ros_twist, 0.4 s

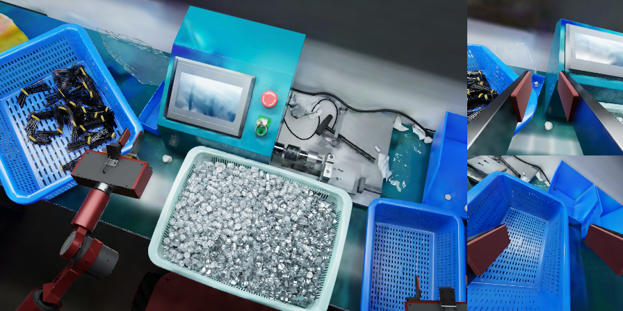R 394 -424 168, 79 -1 -61, 28 -88 37, 92. L 482 337 196, 98 2 -20, 6 -98 18, 31. Camera 173 -26 1096, 35 12 -93, 33 -94 0

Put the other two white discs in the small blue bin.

right_twist: {linear: {x: 0.000, y: 0.000, z: 0.000}, angular: {x: 0.00, y: 0.00, z: 0.00}}
right_gripper: {position: 0.092}
left_twist: {linear: {x: -0.084, y: -0.035, z: 0.022}, angular: {x: 0.19, y: -0.09, z: -0.15}}
left_gripper: {position: 0.031}
